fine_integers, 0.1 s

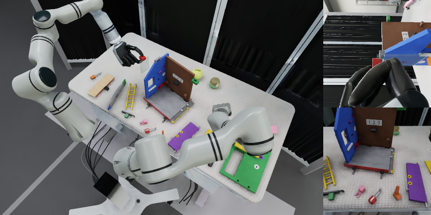R 420 -287 97, -27 -6 -96, 86 43 -27, 38, tips -18 93 114, -33 126 135, -29 87 77, -41 86 60, -60 81 54. L 434 161 274, 56 -83 -1, -1 0 -100, 15, tips 15 96 107, 40 110 135, 36 84 80, 48 85 63, 64 81 53. Camera -136 -338 976, 46 31 -83, 57 -82 0
42024,-28692,9727,-15466,-24809,2940,3832,-1758,9348,11441,-3271,12581,13518,-2859,8682,7736,-4091,8619,6003,-5982,8075,5426,43394,16089,27447,-5865,18962,-18861,1493,1498,9618,10722,4044,10969,13515,3556,8448,8048,4849,8523,6323,6403,8083,5302

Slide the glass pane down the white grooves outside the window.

42020,-28674,9724,-15476,-24811,2932,4258,-1733,9408,11361,-3271,12573,13517,-2856,8684,7729,-4091,8618,6003,-5982,8075,5427,43171,15254,26945,-5908,18956,-18888,0,1499,9617,10725,4040,10949,13506,3556,8448,8048,4849,8523,6323,6405,8082,5305
